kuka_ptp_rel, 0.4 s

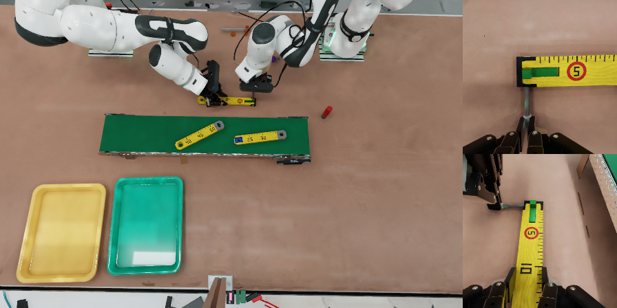R joints -1 55 60 -136 38 205 -95, 287 -7 16, 2 64 -77, 100 -2 1, 34. L joints -57 17 -3 -141 -9 156 -49, 223 119 15, -8 0 -100, -4 -100 0, 9. Camera 865 19 1036, -32 1 -95, -1 100 1

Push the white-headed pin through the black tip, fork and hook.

R: PTP_REL {A1 0.02, A2 -0.10, A3 0.00, A4 0.03, A5 0.06, A6 -0.08, A7 -0.03}
R: GRIP(0.0)
L: PTP_REL {A1 0.90, A2 0.68, A3 0.28, A4 1.40, A5 0.13, A6 -0.84, A7 1.16}
L: GRIP(0.2)
